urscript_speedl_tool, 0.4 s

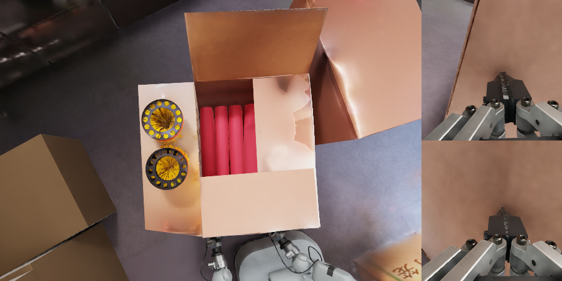R 306 1368 -326, -54 37 75, 69 -31 65, 0. L 7 1367 -348, -17 38 91, 86 -40 33, 0. Camera 1794, 0 100 8, 100 0 0

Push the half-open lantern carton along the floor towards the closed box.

speedl(in_tool([0.009, 0.010, 0.006, -0.03, 0.00, 0.01]), a=5) # right
rq_move(255) # right
speedl(in_tool([0.018, 0.004, 0.003, -0.01, 0.03, 0.00]), a=5) # left
rq_move(255) # left
